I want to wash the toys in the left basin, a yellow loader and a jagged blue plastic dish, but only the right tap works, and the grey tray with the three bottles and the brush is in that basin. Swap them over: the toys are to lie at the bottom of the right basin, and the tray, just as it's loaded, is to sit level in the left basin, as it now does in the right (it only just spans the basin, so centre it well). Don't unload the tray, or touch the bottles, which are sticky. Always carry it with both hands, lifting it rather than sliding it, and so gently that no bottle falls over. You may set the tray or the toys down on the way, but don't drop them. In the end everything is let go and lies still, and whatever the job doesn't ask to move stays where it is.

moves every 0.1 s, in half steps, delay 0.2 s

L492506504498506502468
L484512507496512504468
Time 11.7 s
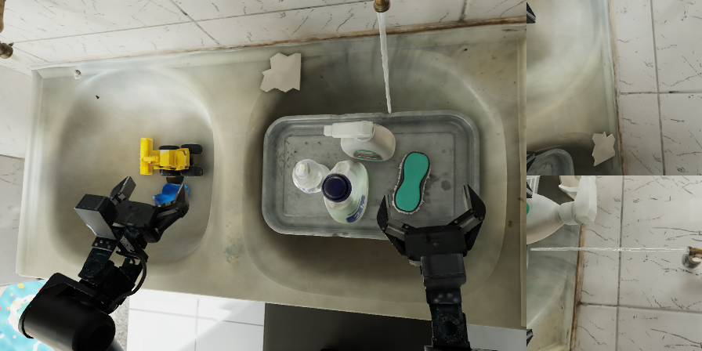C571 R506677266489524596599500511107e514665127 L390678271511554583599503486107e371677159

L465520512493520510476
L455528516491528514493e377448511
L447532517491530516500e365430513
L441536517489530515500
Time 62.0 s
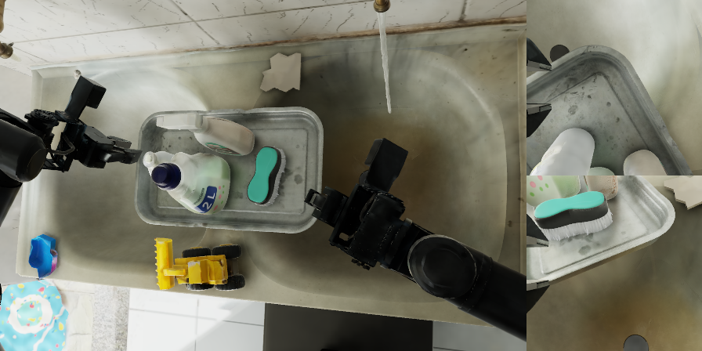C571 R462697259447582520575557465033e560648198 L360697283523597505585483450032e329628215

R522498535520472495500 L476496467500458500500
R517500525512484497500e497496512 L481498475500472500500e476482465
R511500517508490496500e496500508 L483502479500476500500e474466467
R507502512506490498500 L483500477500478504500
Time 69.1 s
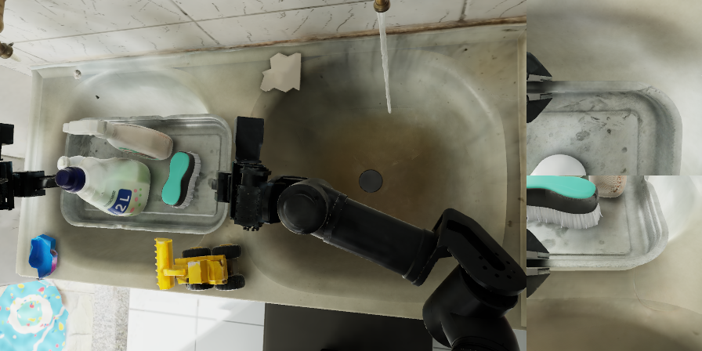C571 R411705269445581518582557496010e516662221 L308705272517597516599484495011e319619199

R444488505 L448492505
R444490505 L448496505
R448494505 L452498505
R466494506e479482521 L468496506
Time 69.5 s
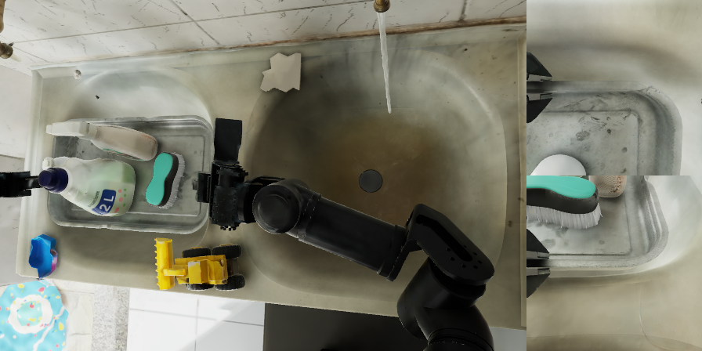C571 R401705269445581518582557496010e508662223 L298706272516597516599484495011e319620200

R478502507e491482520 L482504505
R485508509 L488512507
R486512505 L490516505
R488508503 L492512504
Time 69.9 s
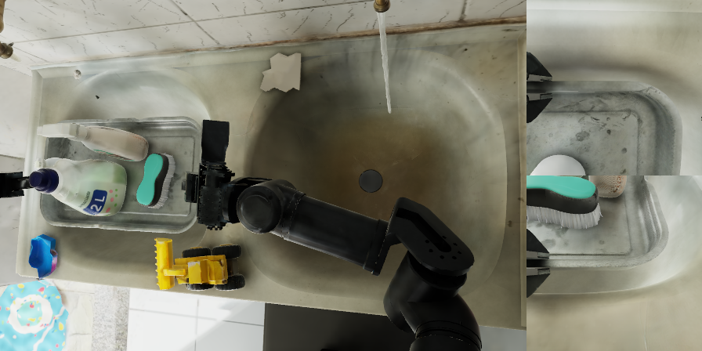C571 R395707269445581519582557496010e503660225 L293707272516597516599484495011e320621202

R492506504 L494508502
R494504504e501488512 L496508502
R494504504e501486514 L498508502
R496500508 L500506504
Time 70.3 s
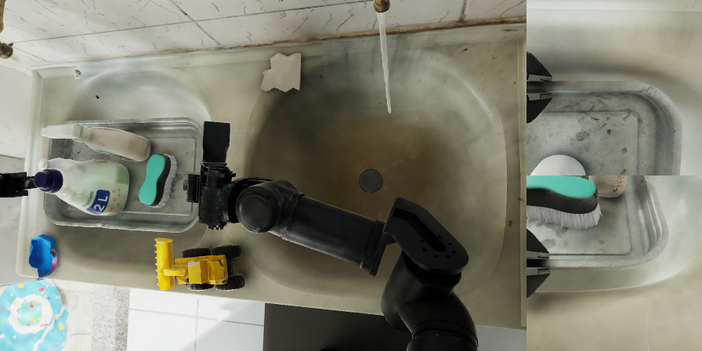C571 R394710269445581519582557496010e502660225 L292711272516597516599484495011e321623204

R496500508 L500504506
R496500506 L498504504
R494496506 L498500504
R494492506 L496498502
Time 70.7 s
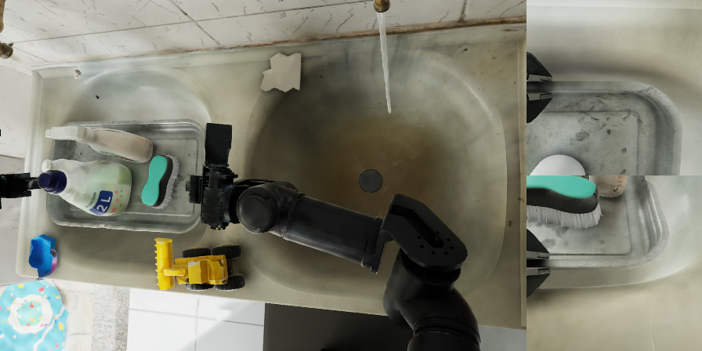C571 R394712269445581518582557496010e503659226 L292713272516597516599485496011e322624204

R494490506 L496496504
R494490506 L496494504
R494490506 L498494504
R494490506 L498494504
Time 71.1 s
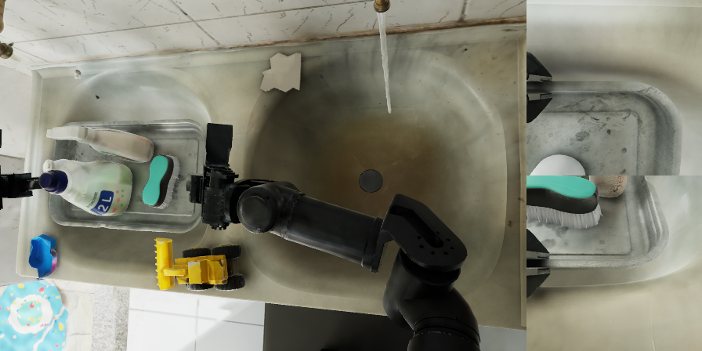C571 R394713269445581518582557496010e503659226 L292713272516597516599484495011e322624204

R496492504 L498494502
R496494504 L500496502
R498496502
hold
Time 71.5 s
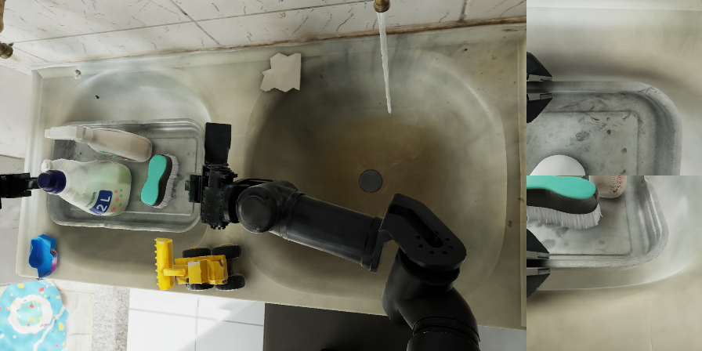C571 R394712270444581519582557497010e502659226 L291713272516597517599485496011e322624204

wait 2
R500502500 L502504500500498500490
R500506502 L502506500
R502512502502498500491 L502512498502498500490
R502516502 L504514496
R502516500 L502514494
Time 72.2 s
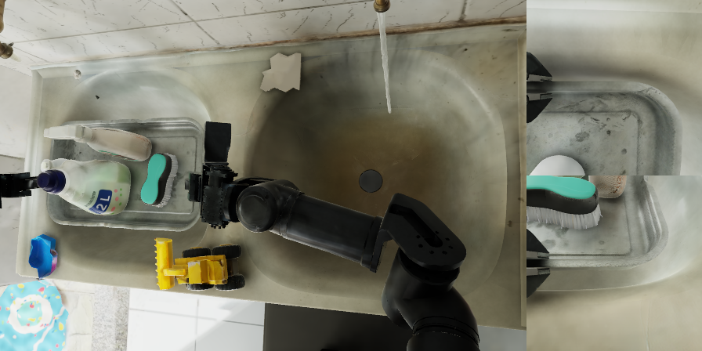C571 R394712271444581520582558497010e502658226 L291713272515597517599485496011e322624204

R502510500e503490510 L502508496
R500510498e503490510 L502508498
R502510500 L504510498
R502512500 L504512498
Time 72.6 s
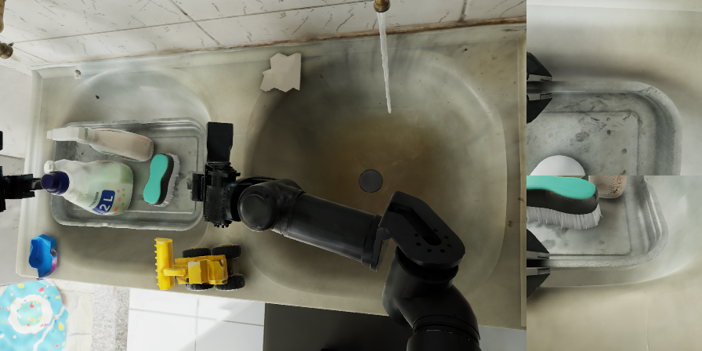C571 R394714271444580520582558498010e502658227 L291715272515597518599485497011e322625204

R502514498 L504514498
R502510498 L504510498
R500506498 L502506496
R500504498 L502504496
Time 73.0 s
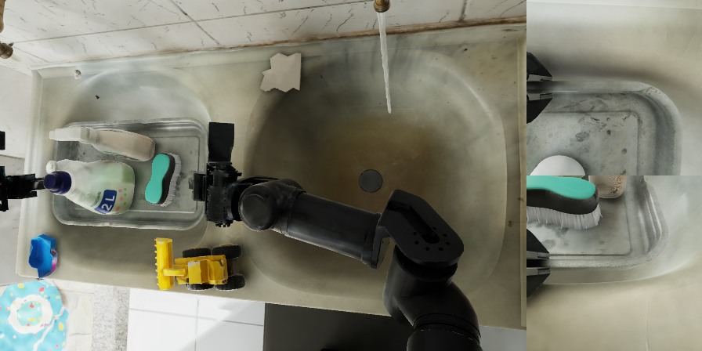C571 R394716271444580520582558498010e502657228 L292716272515597518599485497011e322626204

R500504498 L502504496
R500504498 L502504496
R500504498 L502502496
R500504498 L502502498
R500504498
R500504498 L502502498
R500504498 L502502496
R500504498 L502502496
R500504498 L502502498
R500504498 L502504498
R500504498500500500514 L502504498
R498502498 L502502498
R498502498500500500507
R500504498
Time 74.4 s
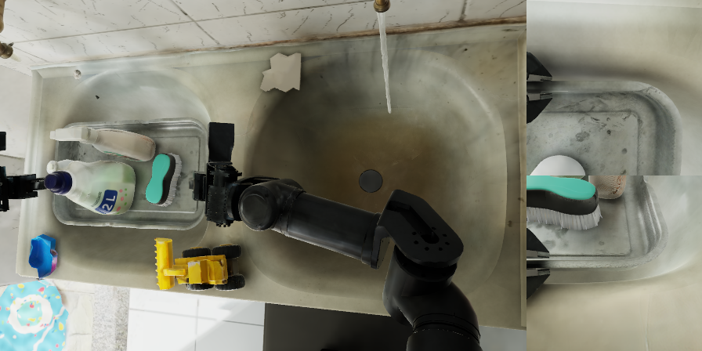C571 R393716271443580520581558499016e502657228 L292717272515597518599485497011e322626204

R502504500
R500502500
R504494498e507490510
R510486497e515488511
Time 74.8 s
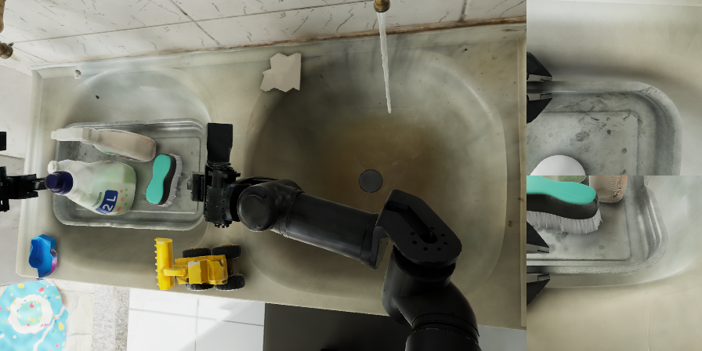C571 R393715271443580520581558499021e502657228 L292717272515597518599485497011e322626204

R516478497
R518478497
R526466493 L496500498
R537454490
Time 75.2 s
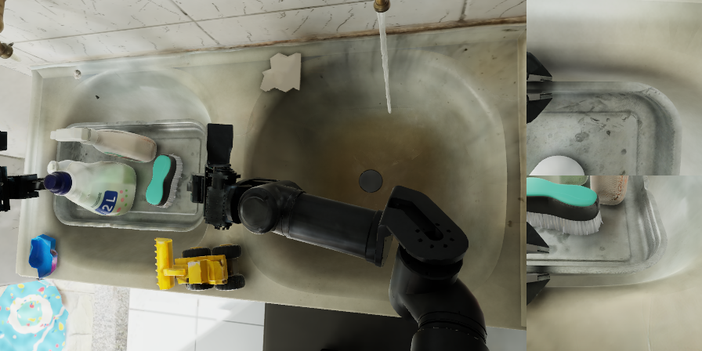C571 R395713270444580520582558499021e505656229 L292717272516597518599484496011e322626204

R547454483506490496540 L502500500500498498514
R500500500500500500540 L500500500500500500500
R500500500500500500540
R509504490500498498526 L492502496498500502492
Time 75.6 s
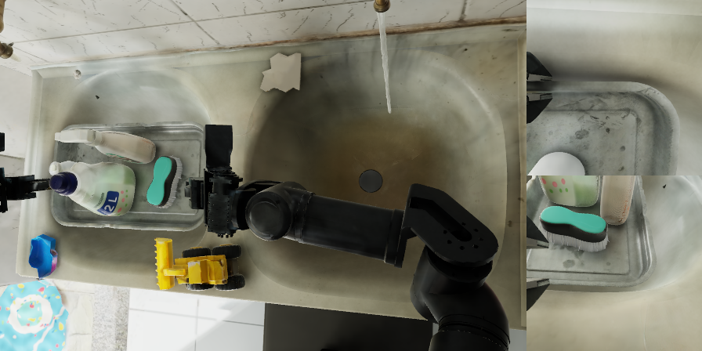C571 R398702268441578520580560502040e512654230 L291717272514597518599486497016e322626204

R522510497500500494515 L494504494498498502489
R516518503498502494506 L496506494498498502492
R512516501 L498506492
R512516501 L500504492
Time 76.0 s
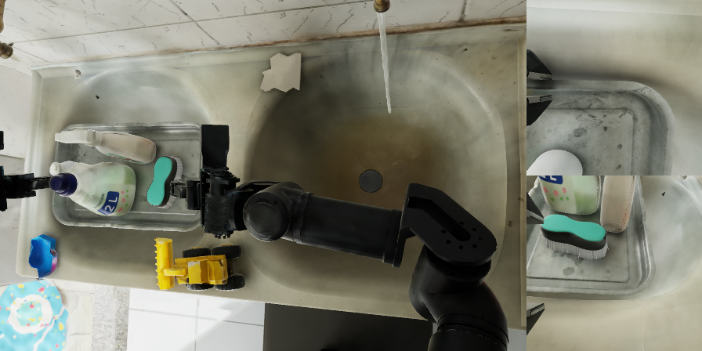C571 R397701267440577520579561504075e511654230 L290716273514597519599486498015e322626204

R512516499 L500504492
R510514499 L500504494
R506510498 L500504496
R504506498 L500502498
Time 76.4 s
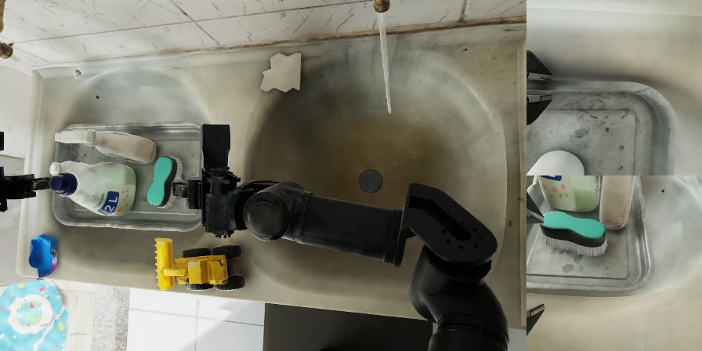C571 R398701267441578520580560503075e511654230 L290716272514597518599487498014e322626204

R504504500
hold
hold
hold
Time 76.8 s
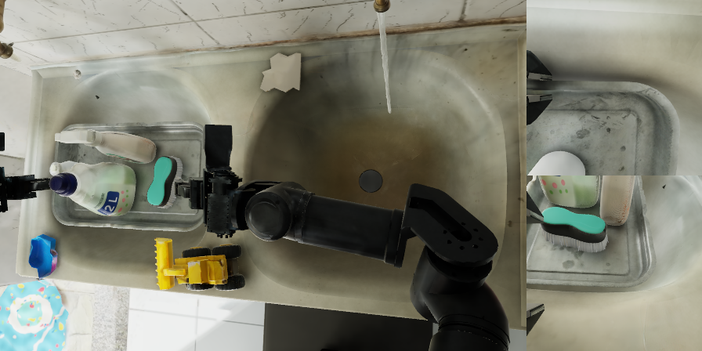C571 R398702267442579520581559503075e512654230 L290717272514597518599486498014e322626204

hold
R504492492504492500500 L500498502
R511484487508486498500 L500496502
R521470479514476497500 L500492500502500500504
R525462473520468497500 L498486500
R529458474522466497500 L498480500500502498505
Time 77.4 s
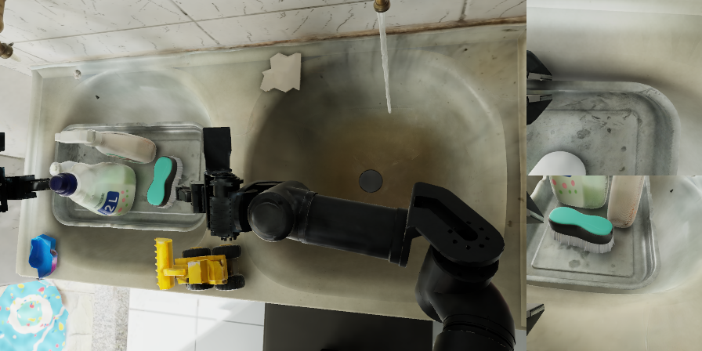C571 R400701264441579518581558511075e514653230 L290717271514598518599487498014e322626204

R529458474520466497500 L494478500
R529456474522466497500 L492470500
R529456474522468497500 L490466497
R526458469522466495500 L490460497
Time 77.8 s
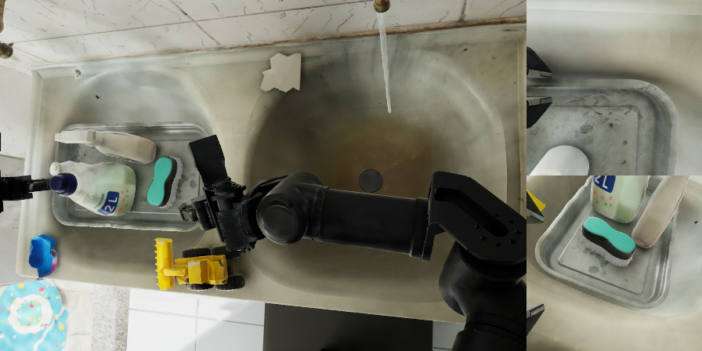C571 R405694257439578513576553538075e521647233 L291714271515597517599485497019e321624203

R524460469522466495500 L490458497
R520464471520468497500 L487452479506500502540
R516470473518470497500 L486446459508500504540
R509480482514478499500 L478460459504500506540
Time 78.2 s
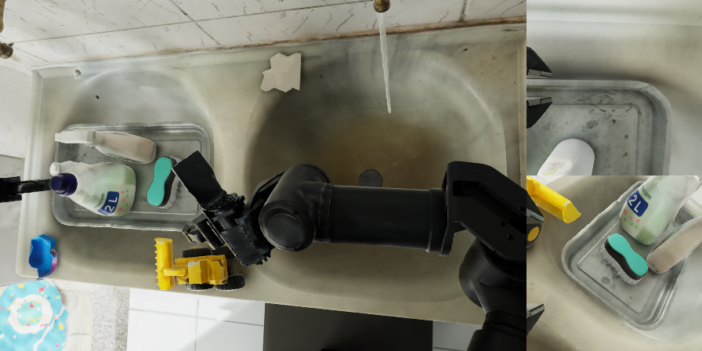C571 R411686250438578510565544562075e526640236 L290707269516597518599485497025e319619200

R503484484512480499500 L485480451504502506540
R505488480512480497500 L491492437508504506536
R503484476514478499500e496492506 L481494417503502510523
R499484474514476499500e494494506 L485498415504502508509
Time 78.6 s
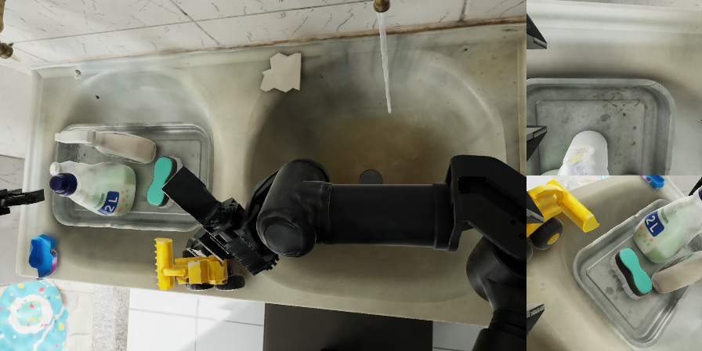C571 R413683246438579507555536575075e527635238 L289700262514596523599487496080e316609189

R495486474514476499500 L488496419506504506500
R495486474514476499500 L486496417506502508500
R495488474514476499500 L488494419506502506500
R496490472514476499500 L490494421506502506500
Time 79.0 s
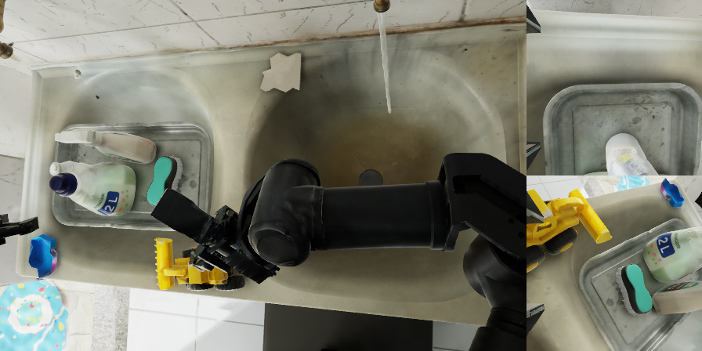C571 R413681240439579504540527588075e526633239 L286699245509595529600492494096e316593176

R494492472514476499500 L490492425508502506500
R494492472514476497500 L494494430508502504500e516456469
R493492474512478497500 L492494433506500504500e515464475
R493492478510480499500 L491496441504500504500
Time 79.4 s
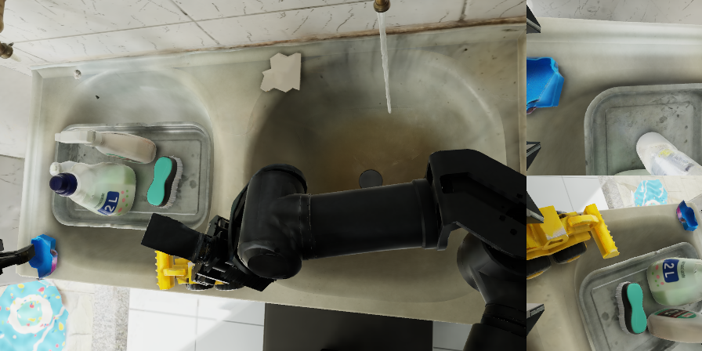C571 R413680235440580502526517595075e524630241 L285698231507594534600496491096e318584169

R495494482510484501500 L494496456504502504500
R497496490506492500500 L495496478
R497496484506488498500 L497496484
R495494480510482499500 L497494486504500502500
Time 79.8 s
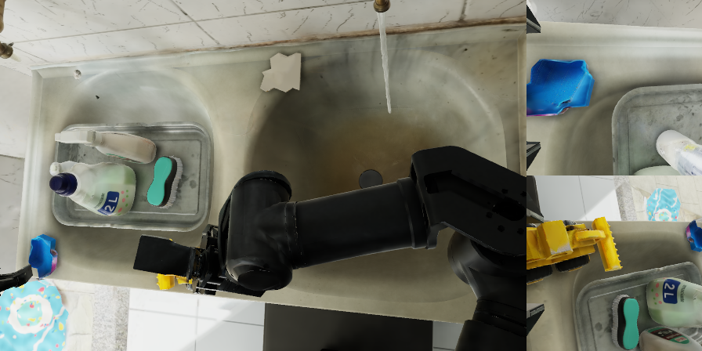C571 R412679232440580500517512598075e521628242 L284698222506593536600498491096e320580165

R493492478510482499500 L495494482
R495494482508484498500 L495494486504500504500
R497496490506490500500 L496496494
R497496490506492500500 L498496498
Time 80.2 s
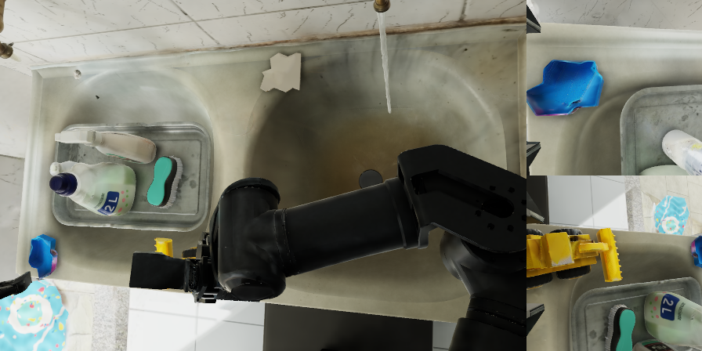C571 R412678228442581499507507600075e519627243 L284698218505593537600499491096e321579164

R499498488506490498500 L498496502
R497496486506488498500 L498496504
R497496488506488500500 L498496504
R497496490506492500500 L498496504
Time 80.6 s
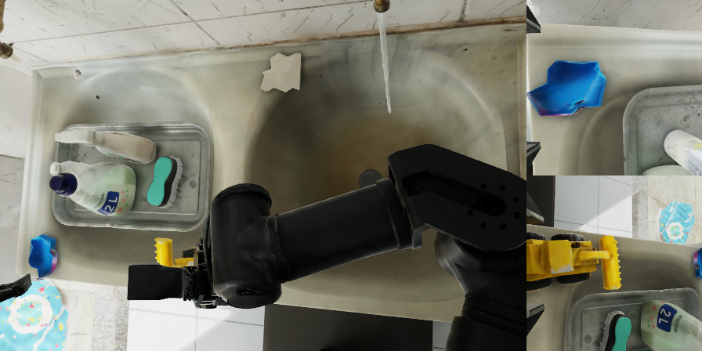C571 R411678226442582498500503600075e518626244 L284698217504593537600499491096e321578163

R498498494 L498496504
R498498496
hold
hold
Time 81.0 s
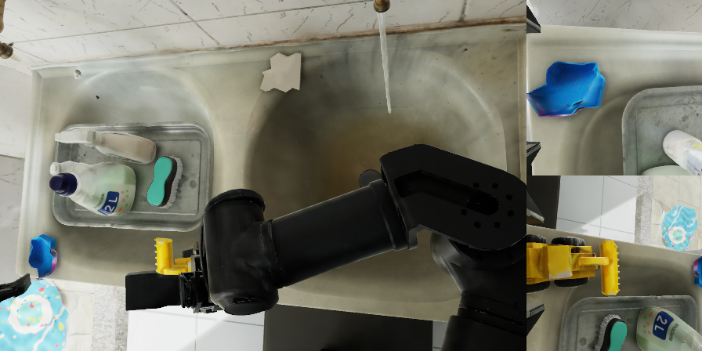C571 R411678225443582498496500600075e516625245 L284697218504593538600500491096e321578163

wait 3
R496504500 L500506502
R492510500 L500514504
R480524499 L501534510
R472536496 L501548514
R466544492498498500500 L505558518
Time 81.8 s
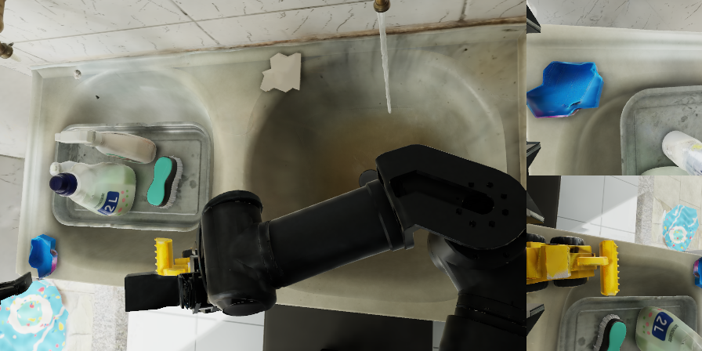C571 R409680225443582499496499600075e514626244 L284700219503592538600500491096e320581164

R464548492 L503562520
R470542492 L503554518
R478534493 L503542514
R484522497 L499528510
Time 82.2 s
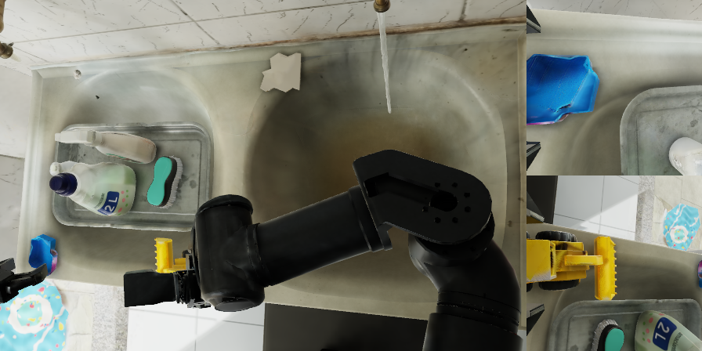C571 R404687224443582498495499600075e510630244 L284710223503592538600500491096e317588168

R488516497 L500522506
R492508498498500500460 L498512502498500500460
R496504498498500500460 L500506500498500500460
R498502500498500500460 L500500500498500500460
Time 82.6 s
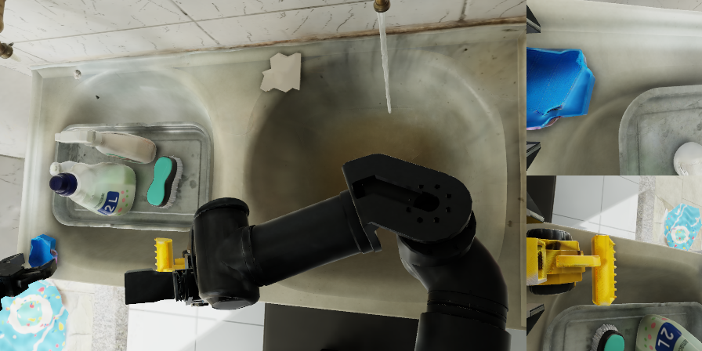C571 R401692224443582498495499600065e507632243 L285716225504593538600500491087e316592170

R498502500498500500460 L500502498500500500460
R500500500500500500460 L500502498500500500460
R500500500500500500460 L500502496498500500460
R500500500500500500460
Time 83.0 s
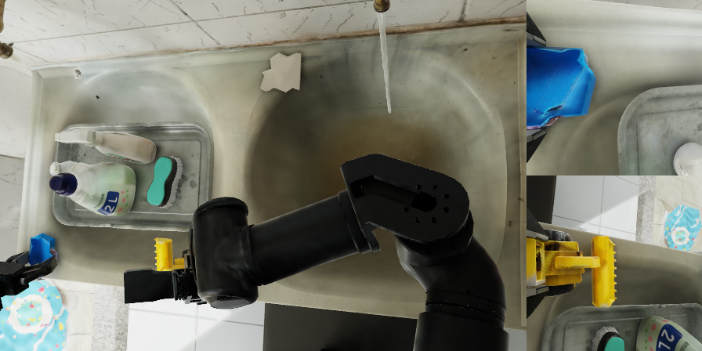C571 R400692224443582497495500600043e506632243 L285715225504593538600500491076e316593171

hold
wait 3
R500490500 L500490500
R500480500 L500480500
R498458502 L498458502
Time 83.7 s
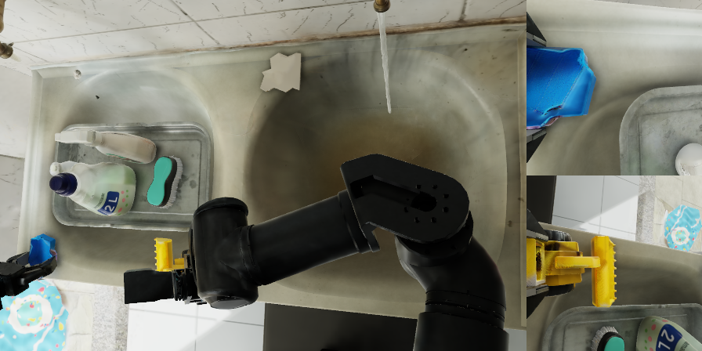C571 R401692224443582497495500600042e506632243 L285715225504593537600500491076e316592170

R496440502 L498444502
R494446504e496484506 L498450502
R496460506e498490504 L500464502
R498480500 L500482502
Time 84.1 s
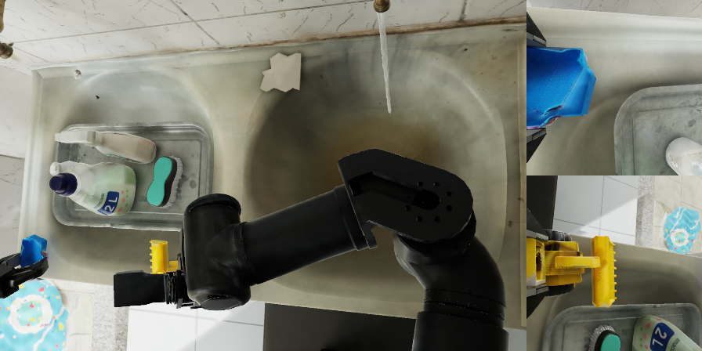C571 R401683224444583497495500600042e506629245 L285707225504593537600500491076e317587168

R498490500 L498492502
R498496500
R498496502
R498496502
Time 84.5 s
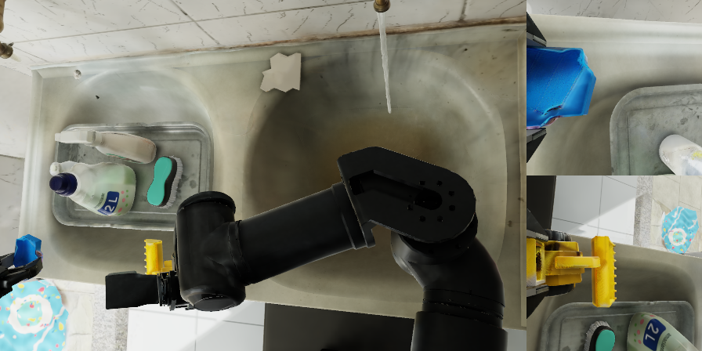C571 R401681224443582497495500600042e506628245 L285704225504593537600500490076e318585167

R498496502
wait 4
R510500505500504500490 L514500501
R520500509500508500490 L526500499500504500490
R543502518500518500490 L546500501500508498490
R561502527498524502490 L560500501502510500490
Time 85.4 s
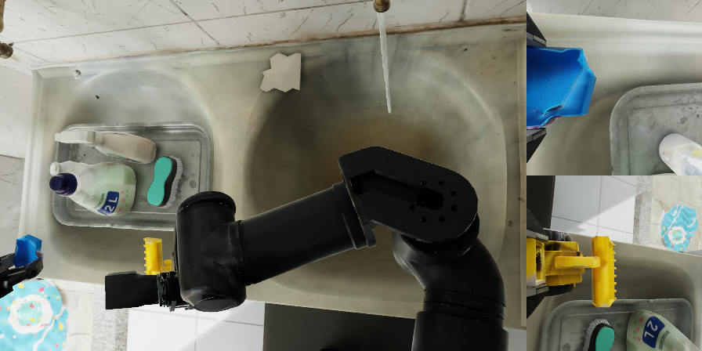C571 R402680224443582498496499600042e507628245 L286704225504593537600500490076e318584166

R545502520498516500490 L544500502502508500490
R547502521498518500490 L540500498500508500490
R557500523498524500490 L542500498500508500490
R568504532498526500490 L550500501500508500490
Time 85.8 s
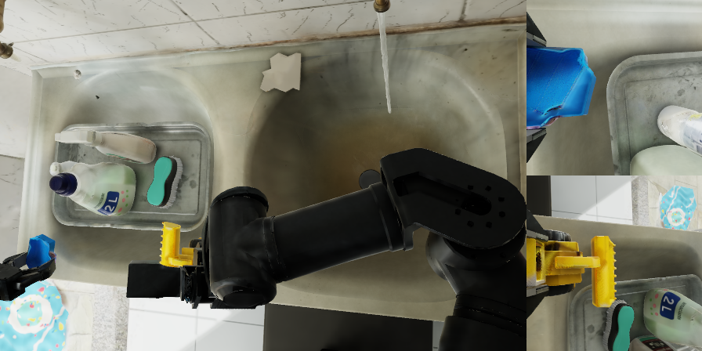C571 R411680229443582506509499600042e517630243 L295704225506593537599500484076e319582165

R566502530500526500490 L550500501500508500490
R568502530500528500490 L552500501500510500490
R567504528498526500490 L550500501500510500490
R568504530498526500490 L550498501500508500490
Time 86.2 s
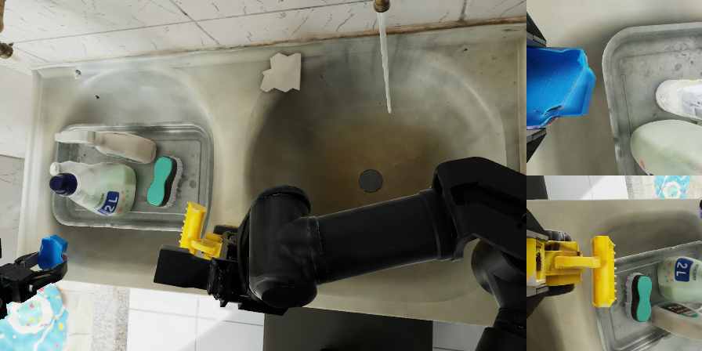C571 R423680235445582516526499596042e530630239 L305704225508593537598500479076e320580165

R570502530498526500490 L552498499500508500490
R568502530498526500490 L550500499500510500490
R568504530498528498490e557508455 L550500499500510500490
R570504530498528498490e555506453 L550500501500508500490
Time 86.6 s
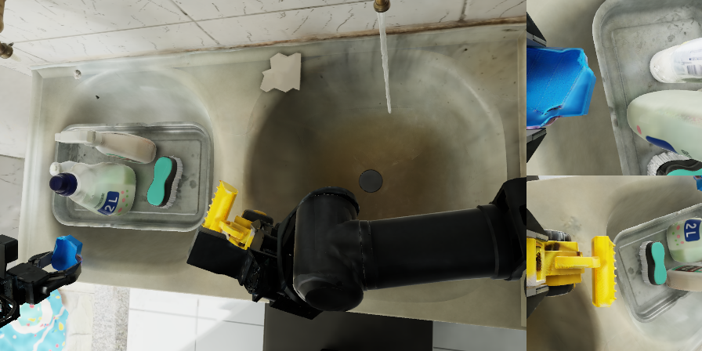C571 R436680241449582525543499590042e543630232 L315704225510593536596500473076e321578164

R567504526498526500490 L550500501500508500490
R569504528500526500490 L550500501500510500490
R571504528498526500490 L552500501500510500490
R571504528498526500490 L550500501500508500490
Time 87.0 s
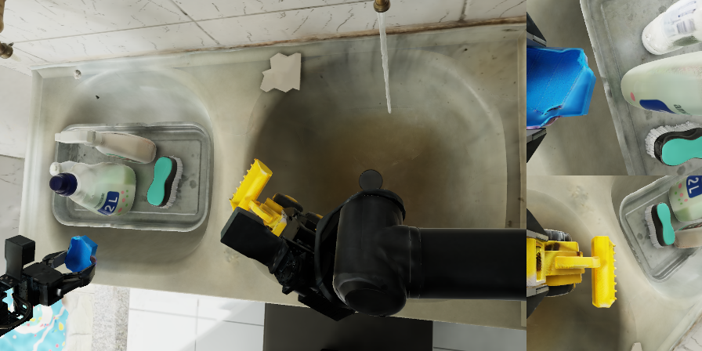C571 R450680247455582534559499581042e553630224 L325704225512593536594500467076e321578164

R569508528500528500490 L554500501500508500490
R569512528500530500490 L556500501500510500490
R563514523498526498490 L552500501500510500490
R561524521498526498490 L552500503500510500490
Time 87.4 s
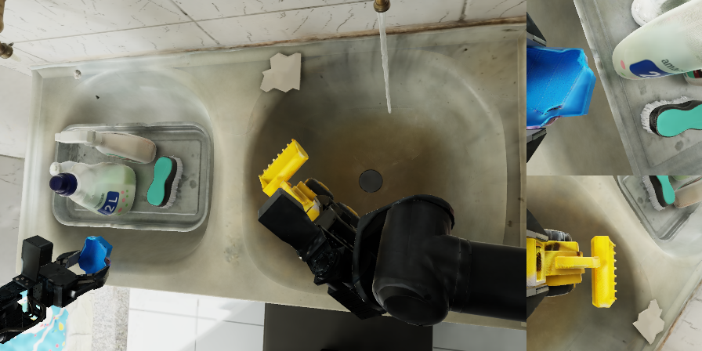C571 R463681253461582542573499569042e562628215 L335704225513593535592501462076e321578165

R561534523498530500490 L558500505500510500490
R553536517498526500490 L552500505500510498490
R545548510498524498490 L552500507500510498490
R542560510498526498490 L552500507500510500490
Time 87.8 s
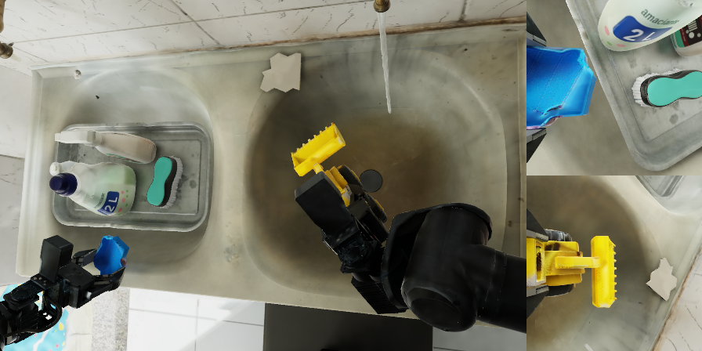C571 R474685259470582548584499554042e567627207 L345704225515593534590501456076e320579167

R538564504496524500490e502530472 L554498507500510498490
R530570500496522500490e497536474 L550500509500508500490
R522576497496524500490 L549500511500508500490e493516526
R516582493496522500490 L555498511500510498490e493520526
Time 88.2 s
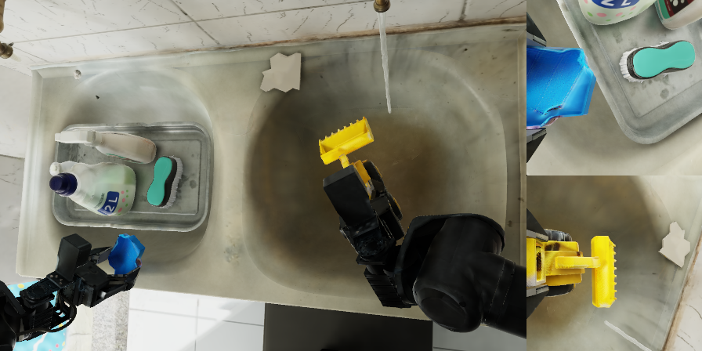C571 R482695262479582553592498539042e568631202 L354704226517593532587501450076e319582169

R509552490496512500490 L532500504500506500490
R507554488496510500490 L534500506500506500490
R506564496498516500490 L540502508500508500490
R509582490496518500490 L553500513502510498490
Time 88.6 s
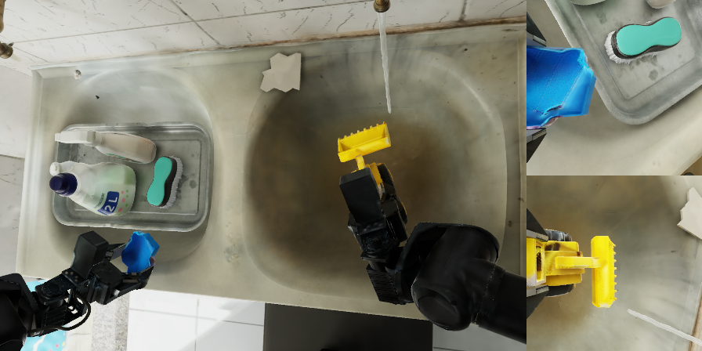C571 R485707262486582555596498528042e566637200 L362704228518593531584501446076e317586173

R503552490496510500490 L532498510502506498490
R505554490496510500490 L533498512500506498490
R506564496500516500490 L539500514500508500490
R509582490498518500490e473550481 L553498517502510498490
